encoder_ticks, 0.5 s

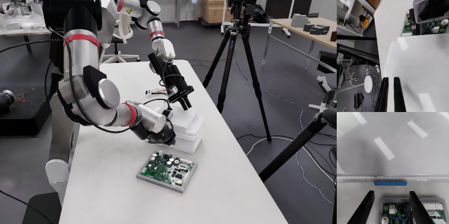R joints -16 -58 48 -105 136 -23 76, 249 -168 73, 33 49 -81, 83 -56 0, 70. L joints -80 38 -98 -93 2 21 72, 367 -63 165, 36 -65 -67, -77 20 -61, 8. Camera 124 -1061 749, 14 85 -51, 99 -16 0
1869,1387,2592,850,3593,1782,2912,70,1139,2479,938,987,2072,2282,2866,8

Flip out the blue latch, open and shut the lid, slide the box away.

1856,1405,2595,864,3596,1774,2911,69,1149,2471,941,1000,2063,2274,2867,8
